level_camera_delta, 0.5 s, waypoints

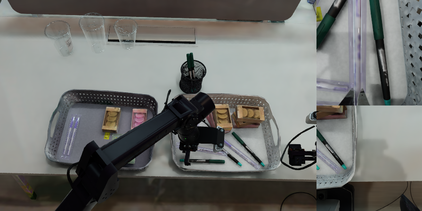R 402 680 244, 1 91 42, 100 0 -3, 86. L 122 823 310, 26 96 -5, -18 0 -98, 8. Camera 870, 1 87 49, 100 -1 0

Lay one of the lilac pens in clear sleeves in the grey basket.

R500500500500500500501 L487441500500500499494
